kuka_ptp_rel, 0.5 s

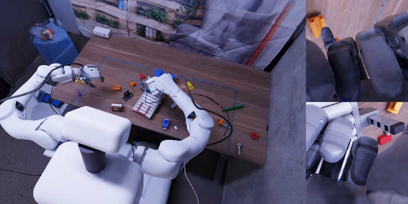R joints -1 -29 -63 -103 89 -64 -53, 545 79 135, -5 72 -70, -57 55 61, 68, tips -58 -126 242, -56 -208 241, -19 -135 144, 4 -133 146, 21 -137 140. L joints 75 72 -14 -96 50 -46 -2, 458 375 128, 27 23 -93, 85 -52 11, 46, tips -85 138 217, -84 194 218, -35 142 114, -14 142 110, 7 145 107. Camera -170 -242 1221, 48 18 -86, 34 -94 0

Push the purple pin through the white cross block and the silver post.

R: GRIP(66.1)
L: PTP_REL {A1 10.71, A2 -7.43, A3 -13.64, A4 -4.79, A5 17.80, A6 -2.12, A7 4.39}
L: GRIP(48.9)
